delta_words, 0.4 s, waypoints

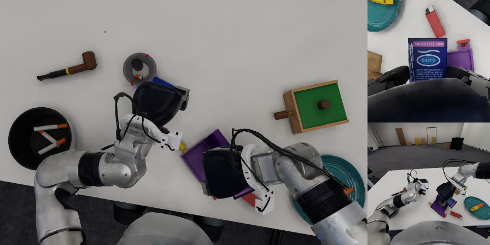R 103 617 -43, 35 94 -5, -85 30 -44, 49, tips -21 51 120, -23 115 120, -53 46 56. L -20 632 72, 24 95 -18, 54 3 84, 48, tips 11 55 125, 16 119 123, 51 52 62. Camera 751, 0 99 10, 100 0 0

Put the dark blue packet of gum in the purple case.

R left 54 down 28 near 6 ccw 7 close 47t500500500i500500500 L left 47 up 12 away 22 tipnear 2 ccw 8 tipright 6 open 7t500500500i500500500
